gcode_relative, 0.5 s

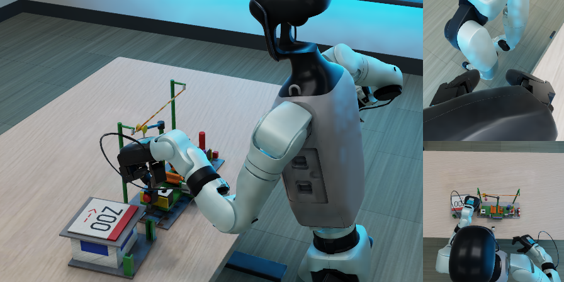R 68 -183 59, -38 53 -76, 81 59 0, 37, tips -12 59 127, -12 104 125, -47 42 56. L 306 87 107, -6 -6 -100, 93 -37 -4, 13, tips 9 70 124, 10 90 127, 46 40 54. Camera -291 1056 861, 37 -79 -50, -91 -42 0

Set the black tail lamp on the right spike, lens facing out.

T1 G91 G1 X0.0 Y0.0 Z0.0 A0.0 B0.0 C0.0 S43.7
T2 G91 G1 X-37.5 Y-8.1 Z-5.9 A6.8 B3.9 C-32.5 S0.0
